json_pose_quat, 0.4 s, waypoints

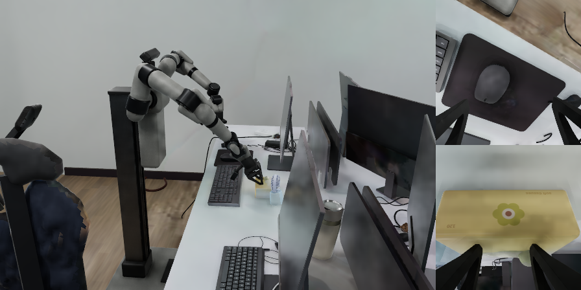R 520 -114 55, 56 2 -83, -2 100 1, 50. L 278 258 146, -1 1 -100, -50 87 1, 89. Camera 496 -1749 822, -10 93 -34, 99 11 0
{"right": {"position": [0.520, -0.114, 0.055], "rotation": [0.295, -0.007, 0.956, 0.008], "gripper": 0.050}, "left": {"position": [0.278, 0.258, 0.146], "rotation": [0.004, 0.258, -0.966, -0.006], "gripper": 0.089}}

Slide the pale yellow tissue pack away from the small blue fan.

{"right": {"position": [0.468, -0.123, 0.049], "rotation": [0.284, -0.004, 0.959, 0.000]}, "left": {"position": [0.278, 0.257, 0.148], "rotation": [0.002, 0.258, -0.966, -0.004], "gripper": 0.090}}
